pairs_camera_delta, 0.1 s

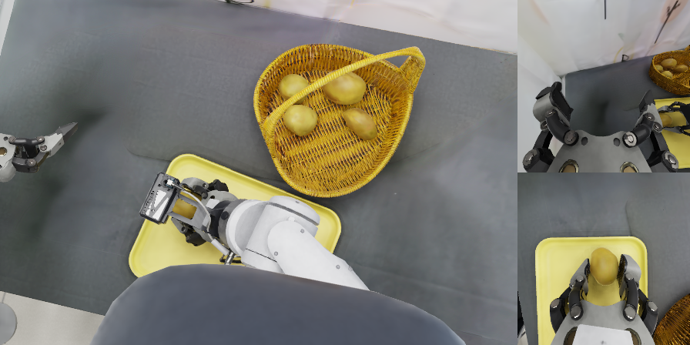R -119 52 1008, -62 -15 77, 40 -90 15, 51. L -299 -97 832, 44 -79 42, 89 45 -7, 121. Camera 1034, 0 -17 -99

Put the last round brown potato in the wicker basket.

R: position x=-2 y=-6 z=-21 rotation rx=+0.7 ry=-1.4 rz=+0.3 grip=-41
